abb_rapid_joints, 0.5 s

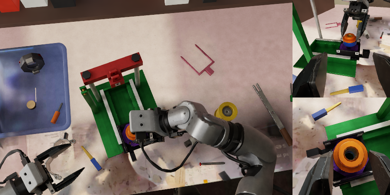R joints -67 -38 39 -19 41 65 43, 253 34 85, 0 69 -72, 100 -1 -1, 44. L joints -31 120 -86 -18 -89 -64 -53, 193 180 144, 46 -88 -15, -89 -46 -4, 57. Camera 107 22 899, 27 -3 -96, -9 -100 0
T_ROB_R: MoveAbsJ [-67.3,-38.0,39.0,-19.4,40.7,65.4,43.4], vmax, fine, tool0;
T_ROB_R: g_MoveTo 43.8;
T_ROB_L: MoveAbsJ [-30.7,119.7,-85.9,-18.2,-88.6,-63.8,-53.2], vmax, fine, tool0;
T_ROB_L: g_MoveTo 57.2;

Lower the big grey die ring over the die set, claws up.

T_ROB_R: MoveAbsJ [-66.1,-37.7,40.5,-18.6,39.2,63.1,43.4], vmax, fine, tool0;
T_ROB_R: g_MoveTo 0.3;
T_ROB_L: MoveAbsJ [-30.0,120.4,-86.7,-18.2,-87.2,-62.6,-54.1], vmax, fine, tool0;
T_ROB_L: g_MoveTo 56.1;
